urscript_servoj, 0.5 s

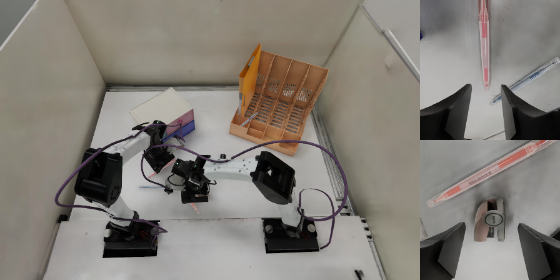R joints 66 116 81 -46 -4 -28, 152 42 35, -1 18 -98, 100 9 1, 68. L joints -18 95 59 -49 3 35, 260 234 53, 6 -9 -99, -80 -60 1, 41. Camera -171 22 969, 52 -2 -85, -2 -100 1
servoj([1.1583, 2.0166, 1.4132, -0.8043, -0.0751, -0.4880]) # right
rq_move(68) # right
servoj([-0.3118, 1.6632, 1.0331, -0.8566, 0.0595, 0.6074]) # left
rq_move(143) # left

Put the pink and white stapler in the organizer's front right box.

servoj([1.1612, 2.0206, 1.4152, -0.7969, -0.0680, -0.4784]) # right
rq_move(65) # right
rq_move(141) # left
